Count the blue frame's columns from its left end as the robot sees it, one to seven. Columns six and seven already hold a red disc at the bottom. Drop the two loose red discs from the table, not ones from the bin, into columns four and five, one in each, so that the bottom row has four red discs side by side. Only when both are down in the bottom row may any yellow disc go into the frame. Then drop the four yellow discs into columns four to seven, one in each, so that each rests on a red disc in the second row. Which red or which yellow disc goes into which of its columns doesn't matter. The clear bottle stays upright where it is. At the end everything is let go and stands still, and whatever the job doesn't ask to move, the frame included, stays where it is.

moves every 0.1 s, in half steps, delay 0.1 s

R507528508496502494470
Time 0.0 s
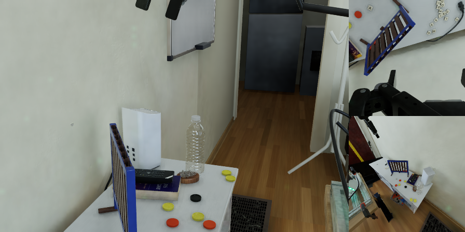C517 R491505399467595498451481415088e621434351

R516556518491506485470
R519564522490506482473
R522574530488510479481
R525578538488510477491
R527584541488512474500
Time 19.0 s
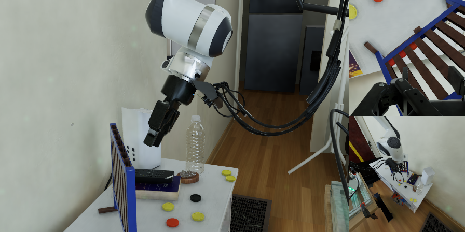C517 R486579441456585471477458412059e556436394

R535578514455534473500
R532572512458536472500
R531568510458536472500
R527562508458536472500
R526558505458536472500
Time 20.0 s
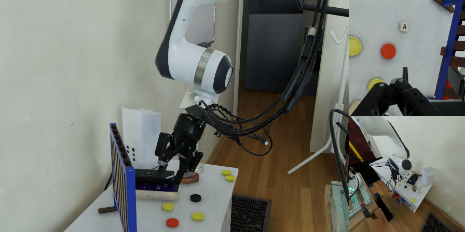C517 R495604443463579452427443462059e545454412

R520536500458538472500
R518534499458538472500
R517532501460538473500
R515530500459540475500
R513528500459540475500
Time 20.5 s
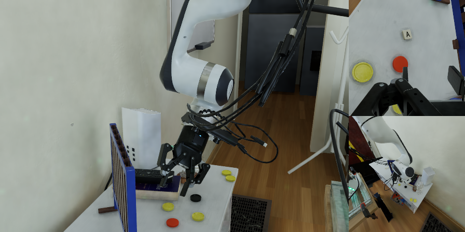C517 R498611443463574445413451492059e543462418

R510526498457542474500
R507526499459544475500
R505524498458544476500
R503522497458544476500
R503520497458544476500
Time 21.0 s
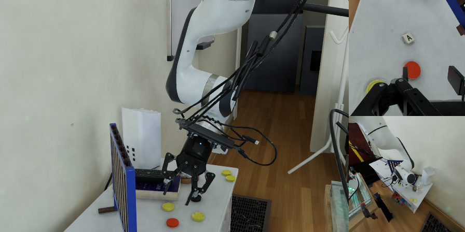C517 R499617443459568440409466524059e542469422

R503518497458544476500
R503510497466532482500
R503508497468530483500
R501508498468532483500
R499504497469530486500
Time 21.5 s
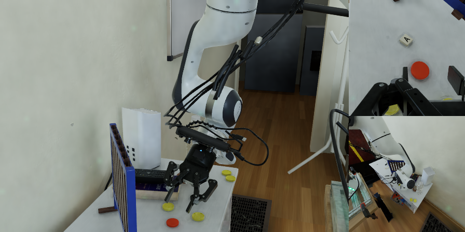C517 R500621443454564438413480545059e542474425

R502506496467532485500
R503508495465534484500
R502506496469530486500
R502500496476520491500
R501494498483512494500
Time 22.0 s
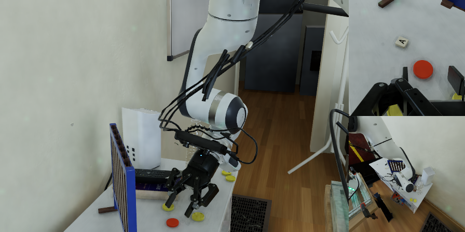C517 R500624442449561439421495561059e543477427

R499490497486508498500
R499488497487506499500
R499488497487506499500
R501492498491504500500
R503496499494502499500
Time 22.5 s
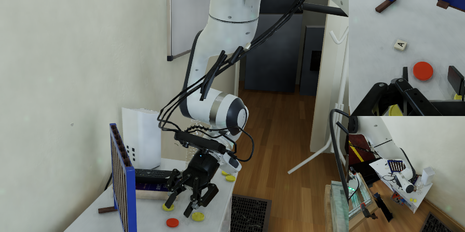C517 R500623442448558438423499564059e543478428

R503498499
hold
hold
hold
R502500496
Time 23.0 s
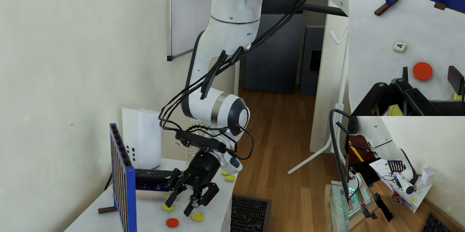C517 R500623442447557437424500565059e544479428

R502500496
R502500496
hold
hold
hold
hold
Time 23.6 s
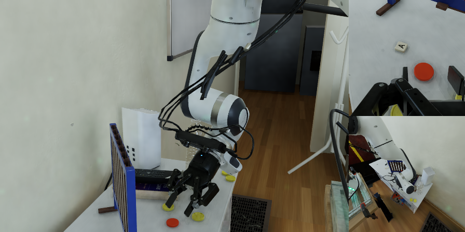C517 R500623442448557437423500564059e544479428

hold
R493504490
R488508483
R488508483
R490516484
R493522486
R494526489
R494522493
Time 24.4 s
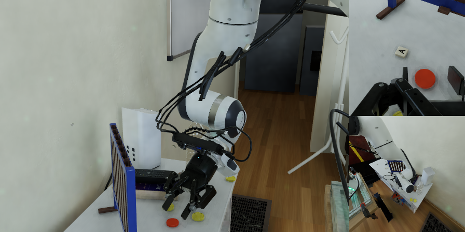C517 R498624439448556435422501563059e543480428

R495524497
R496524500
R495524502504504500500
R494522504504504500500
R493520506504504500500
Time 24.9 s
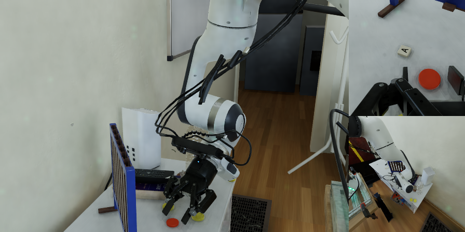C517 R498626438449556435422502563059e543481429

R492518507506504501500
R492516507506504501486
R493516506506504501486
R493514506506504501488
R493514506504504500500
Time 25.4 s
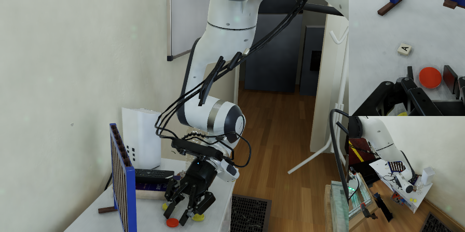C517 R498627438449556435422502563046e543482429

R493512506504504502500
R493512506504504502500
R494512504
R497508503
R497504501
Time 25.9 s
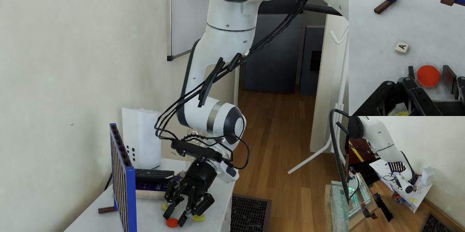C517 R498628438448557436424502564044e542482429

hold
hold
hold
hold
R503500499501500498460
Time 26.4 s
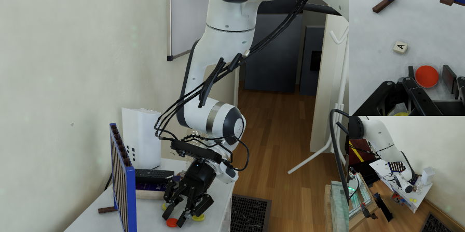C517 R497628438447557437423500564044e542483429

R503498499501500498460
R503498499503500499460
R506494501503500499468
R506494501503500499470
R506494501501500498470
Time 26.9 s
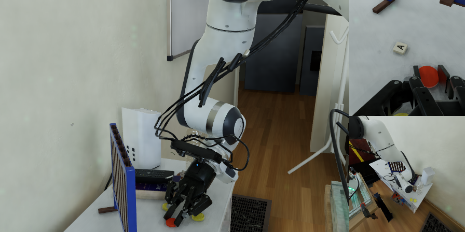C517 R497628438447557437423500564031e542482428

R505480498513488506470
R506466496524478511490
R505450494531468514490
R508434488535464514490
R508418482535460516490
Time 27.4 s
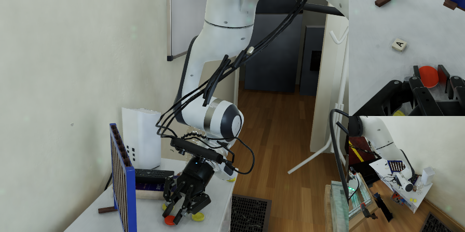C517 R496627439449560438418488556031e541479427

R510408478535460516490
R511402476534458518490
R512398475534458518490
R510394474533458519490
R509390471532458521490
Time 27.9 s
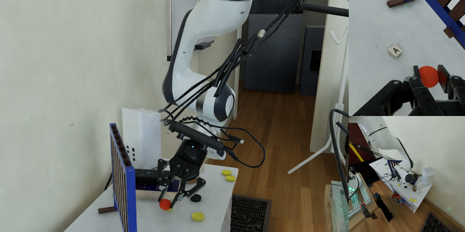C517 R493615439455568442411467530031e541466420

R505386469532460521490
R503386469532460521490
R502386468531460523490
R501388465533460524490
R500394467534460522490
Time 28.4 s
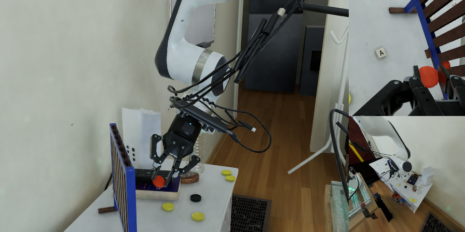C517 R489598437457572446414450501031e545452410

R502400468534460522490
R502408468535460520490
R503414469537460521490
R504422471537460521490
R504426471537460521490
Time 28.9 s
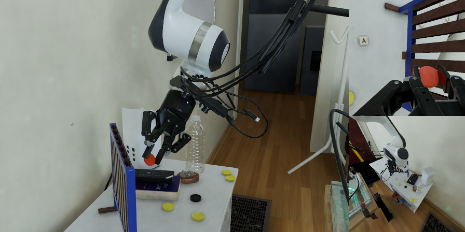C517 R485582434457577453428439467031e552441399

R505432474537460519490
R505438474537460519490
R505442476538458518490
R505446476538458518490
R504448478540460518490
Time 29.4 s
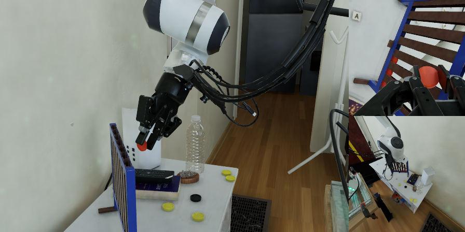C517 R481573431456580460448441438031e558434391

R504452478540460518490
R502454477540460518490
R499456478537460519490
R497458479537460519490
R494460480537462519490
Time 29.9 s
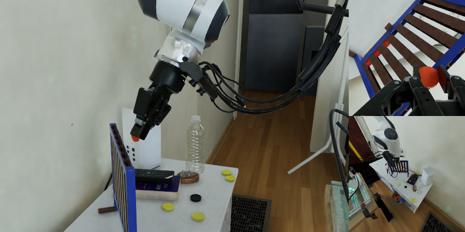C517 R478567429455584468473454416031e562431384

R492464479539462520490
R492468479538462522490
R490474478538462522490
R491478481537462519490
R498482486527472513490
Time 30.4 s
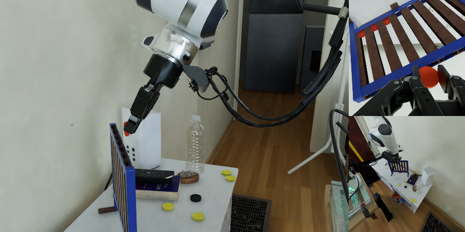C517 R474563427451584476497471404031e564429380

R498486486525474512490
R497488488526474514490
R497490488525476513490
R497492488527474513490
R497494488529472513490
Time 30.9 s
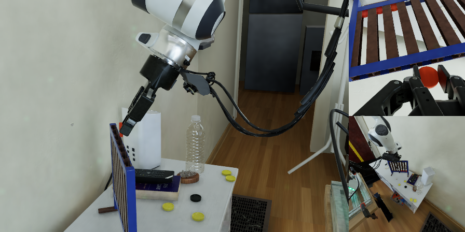C517 R471564425448583481517488402031e563429379

R497496488527474513490
R502494490518482508490
R505494494511490505490
R505492498505494503490
R507492499
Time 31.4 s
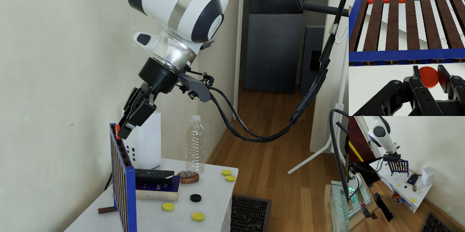C517 R470564424445582483527498404031e563429378

R507492499
R507492499
R507492499
R505492498
R505492498
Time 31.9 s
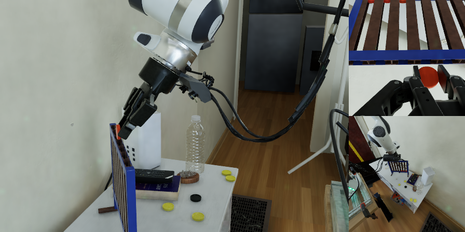C517 R471564424445582483528499404031e563429378

R504492500
R503494499
hold
hold
hold
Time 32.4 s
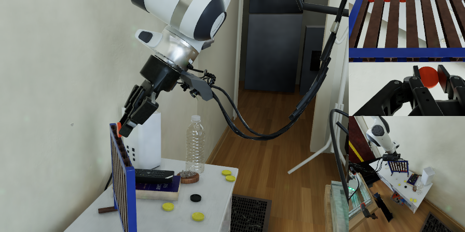C517 R471563424445582484529500404031e564428377

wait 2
R497506503
R497510503
R497516503
R497522503
R497524503
R496524505
R493524506
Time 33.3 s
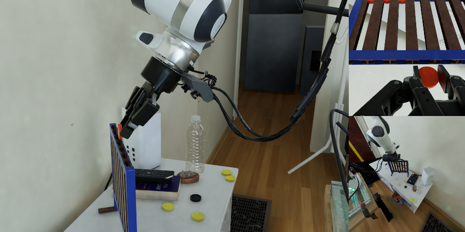C517 R472564423445582483529500404031e564429378

R493522506
R490520507
R490516507
R490514508
R490512508
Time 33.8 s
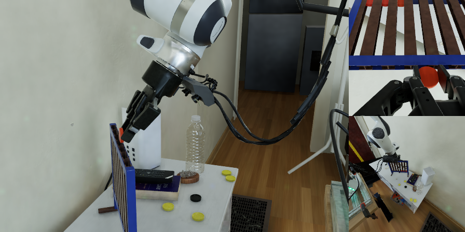C517 R472566423445582483529499404031e563429379

R490510508
R490510508
R490510508
R490508507
R494508504
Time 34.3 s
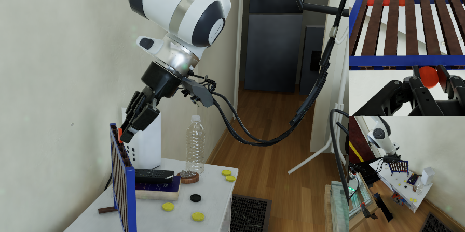C517 R471566424445582484528500404031e562429379

R497506501
R499502502
R497496501
R500494500
R501494498
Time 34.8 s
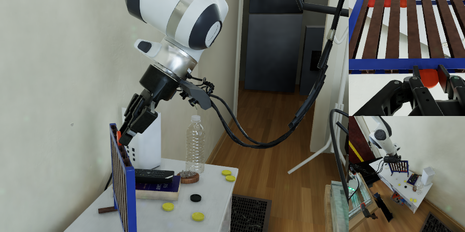C517 R471568424445582483529500404031e561430380

R501494498
R503494499
R503494499
R503494499
R503494499
R503494499500500500514
R503496497500500500514
R503496497500500500514
R503498497500500500508
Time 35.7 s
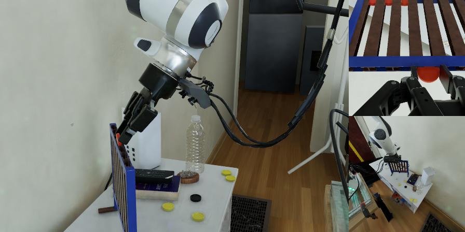C517 R470567425445582484528500404044e561430380

R518488499507494490500
R534476502515486481500
R554470507521480472500
R567464508524478467500
R581478511526478463500
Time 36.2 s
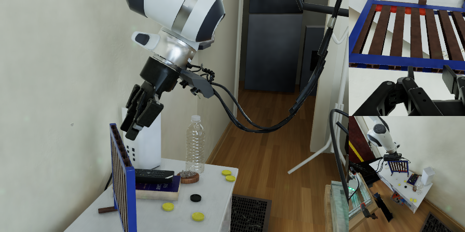C517 R475564427456589487539506408045e565428377

R593496514525478461500
R595520517525480459514
R598538521525480459514
R569534516518488471512
R562544518516488470500
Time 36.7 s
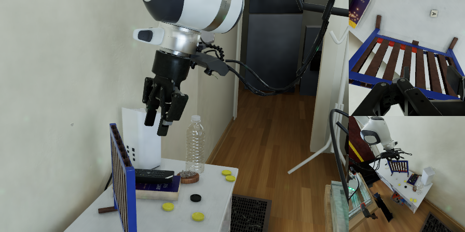C517 R491566429480598497554509416059e570426374

R559552520519484469500
R546548519514488474500
R546562519515486472500
R547574522516484470500
R535564520513488475500
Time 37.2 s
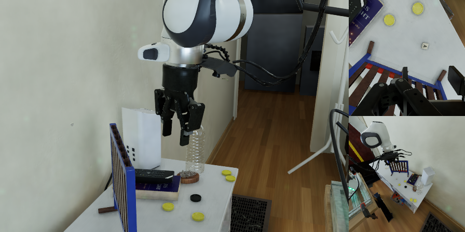C517 R501572432496600505564507423059e569427376

R534574522515486476500
R535580525519482473500
R525566522514486480500
R520574523516484479500
R516582527520478476500
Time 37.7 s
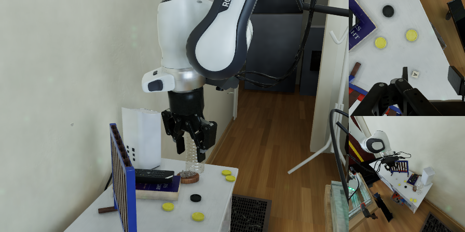C517 R510584434512598516574502432059e562430383

R509568524517482482500
R508580521520480481500
R510586527525476479500
R511594529532470477500
R510600531535466476500
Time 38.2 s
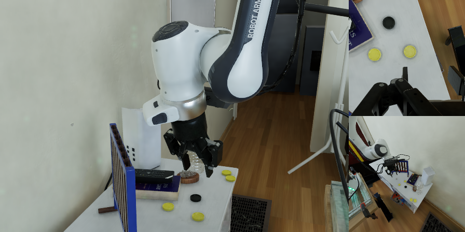C517 R515595437520593532584501446059e551436389

R507600532539466478500
R501596536540466479500
R495590535543464482500
R490584535542466486500
R487564529533474491500
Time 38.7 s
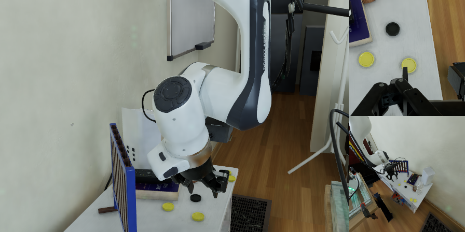C517 R518610439521580556594499467059e535447390

R485556528531476494500
R484548530530476496500
R486544526529478498500
R488538521523482497500
R485536517521484498500
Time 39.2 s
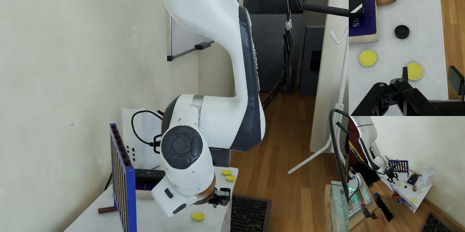C517 R517617441516569570598499479059e524457387

R484532517520484500500
R484532517522484501500
R485532513522484501500
R484534510522484501500
R483532508517484501500
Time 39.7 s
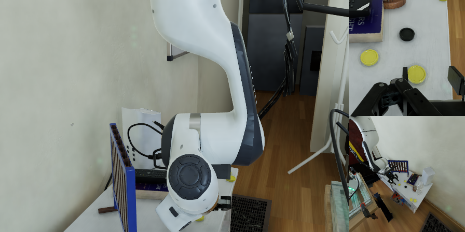C517 R517620443512561578599498486059e519463385

R483526508512488503500
R485520509509492504500
R487514509506494505500
R487512509505496504500
R488512508505496504500
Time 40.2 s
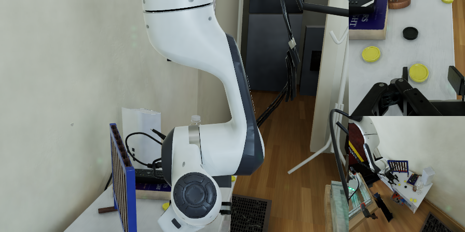C517 R516622443509559580599498490059e516466383

R493512506503496503500
R497510503
R498506499
R498502499
hold
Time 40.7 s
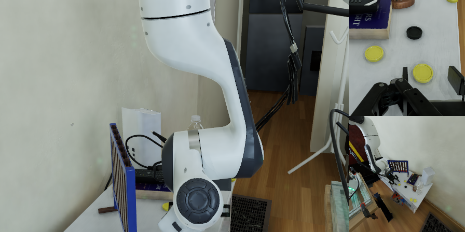C517 R515623444507558581600500491059e515468383

hold
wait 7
R502502510
R502504519
R502506521
R502512521
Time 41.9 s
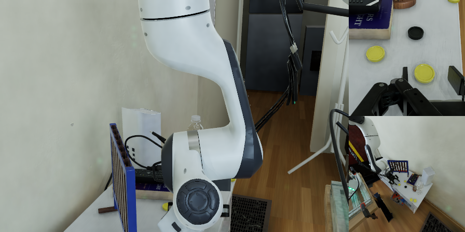C517 R515623445506557582600500492059e515469383

R501520518
R501526516
R503526512
R504528511
R504530511
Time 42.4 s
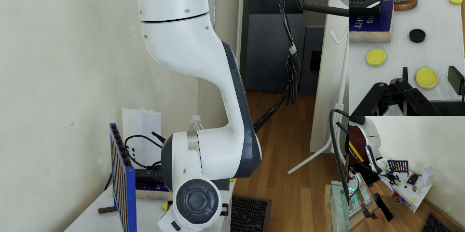C517 R514624446506557582600500492059e514470384

R503528508
R503526508
R504524506
R504522506
R504518506498502499486
